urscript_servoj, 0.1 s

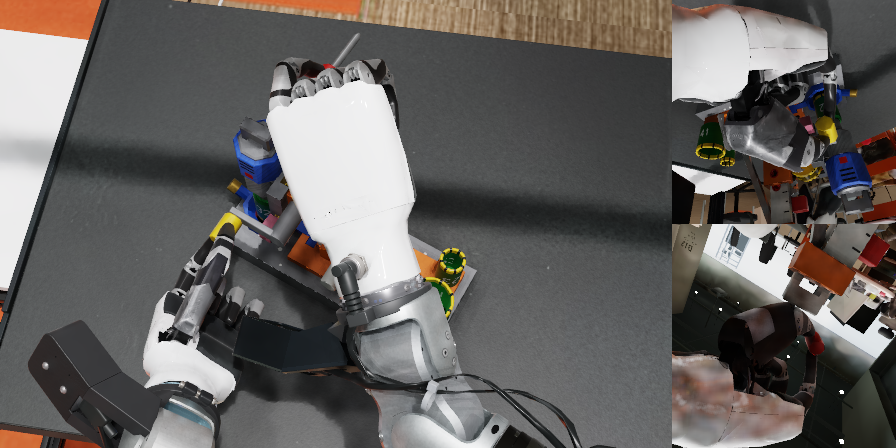R joints -46 -25 59 2 -90 42 2, 427 23 257, 92 10 -38, 26 58 78, 13, tips 10 90 181, 0 118 180, -11 82 116, -28 85 117, -46 87 119. L joints -3 11 -26 -17 -70 -11 58, 353 99 130, 98 -19 10, -17 -40 90, 14, tips 6 -86 182, -4 -119 178, -16 -84 118, -33 -83 117, -51 -87 118. Camera 93 -33 765, 40 6 -91, 14 -99 0
servoj([-0.8074, -0.4325, 1.0360, 0.0353, -1.5658, 0.7300, 0.0316]) # right
rq_move(219) # right
set_thumb([0.010, 0.090, 0.181]) # right
set_index([0.000, 0.118, 0.180]) # right
set_middle([-0.011, 0.082, 0.116]) # right
set_ring([-0.028, 0.085, 0.117]) # right
set_little([-0.046, 0.087, 0.119]) # right
servoj([-0.0545, 0.1991, -0.4484, -0.3016, -1.2164, -0.1993, 1.0128]) # left
rq_move(217) # left
set_thumb([0.006, -0.086, 0.182]) # left
set_index([-0.004, -0.119, 0.178]) # left
set_middle([-0.016, -0.084, 0.118]) # left
set_ring([-0.033, -0.083, 0.117]) # left
set_little([-0.051, -0.087, 0.118]) # left

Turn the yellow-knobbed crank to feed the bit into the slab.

servoj([-0.7982, -0.4353, 1.0463, 0.0353, -1.5656, 0.7223, 0.0449]) # right
rq_move(255) # right
set_thumb([0.010, 0.089, 0.181]) # right
servoj([-0.0630, 0.1997, -0.4736, -0.3399, -1.1555, -0.1967, 1.0694]) # left
rq_move(255) # left
set_thumb([0.006, -0.085, 0.182]) # left
